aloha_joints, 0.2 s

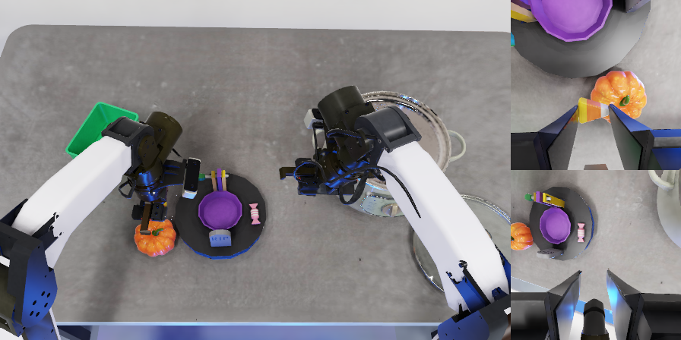R joints 24 95 96 -74 -14 19, 310 -119 200, 11 32 -94, 13 -94 -30, 27. L joints -25 107 88 -68 -1 70, 328 157 88, 0 0 -100, -100 6 0, 33. Camera -39 -15 904, 48 -2 -88, -1 -100 1
[-0.437, 1.872, 1.531, -1.188, -0.009, 1.215, 0.37, 0.426, 1.656, 1.670, -1.293, -0.248, 0.336, 0.31]

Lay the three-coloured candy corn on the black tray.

[-0.487, 1.911, 1.582, -1.201, -0.011, 1.102, 0.00, 0.426, 1.656, 1.670, -1.293, -0.248, 0.336, 0.31]
